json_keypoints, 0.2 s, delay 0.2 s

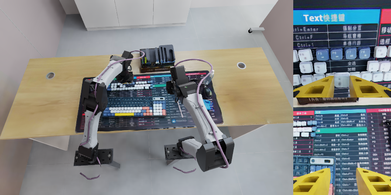R 309 -209 205, 59 -1 -81, -1 -100 1, 30. L 450 56 53, 13 -6 -99, -2 -100 5, 16. Camera -123 -48 936, 45 -1 -89, -6 -100 -1
{"right": {"points": [238.5, -207.2, 301.5, 309.4, -184.0, 204.3, 309.1, -233.9, 204.9]}, "left": {"points": [434.8, 62.7, 171.7, 449.9, 38.1, 53.9, 450.5, 73.8, 51.9]}}

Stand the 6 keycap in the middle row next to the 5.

{"right": {"points": [238.3, -207.2, 301.5, 309.4, -183.8, 204.3, 309.1, -233.8, 205.0]}, "left": {"points": [436.2, 65.6, 160.7, 450.7, 48.8, 41.7, 450.8, 80.4, 41.4]}}
